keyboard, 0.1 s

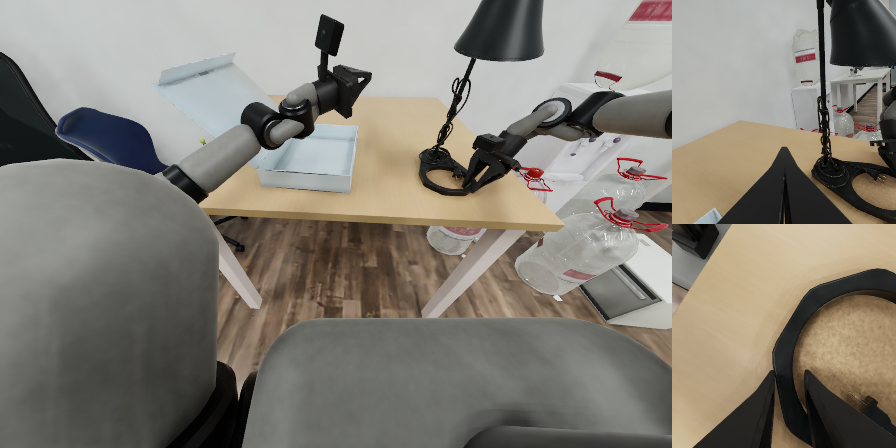R 348 306 430, -45 86 -23, -47 -1 88, 23. L 66 89 519, 82 -18 54, 57 18 -80, 0. Base. Camera 322, 0 72 69, 100 0 0

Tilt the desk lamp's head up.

R> d1 r2 e1 x23
